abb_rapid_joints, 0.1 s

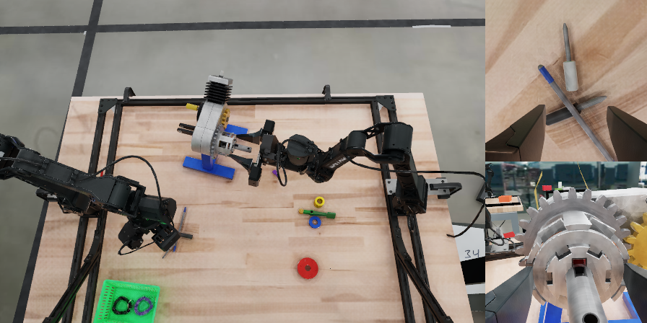R joints -15 120 44 75 1 0, 138 26 154, 28 96 0, 96 -28 -1, 58. L joints -13 75 37 -36 10 117, -86 231 71, -22 -23 -95, 64 70 -32, 39. Camera -276 -16 1053, 38 2 -92, 0 -100 -3
T_ROB_R: MoveAbsJ [-15.1,120.0,43.9,75.3,0.6,-0.1], vmax, fine, tool0;
T_ROB_R: g_MoveTo 57.5;
T_ROB_L: MoveAbsJ [-12.9,75.3,36.5,-35.5,9.9,117.0], vmax, fine, tool0;
T_ROB_L: g_MoveTo 38.6;

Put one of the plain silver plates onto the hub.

T_ROB_R: MoveAbsJ [-15.2,120.5,45.0,74.7,0.5,-0.1], vmax, fine, tool0;
T_ROB_R: g_MoveTo 46.3;
